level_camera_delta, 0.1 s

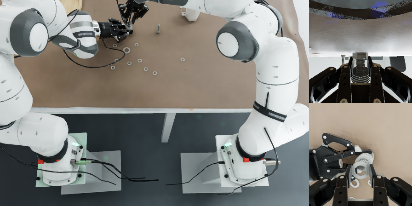R -103 905 775, -32 94 -12, 89 34 31, 35. L -109 965 776, 83 41 39, -42 -1 91, 31. Camera 985, 1 93 37, 100 -2 0

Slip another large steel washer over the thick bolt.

R495514504500500500465 L500507498499501501469
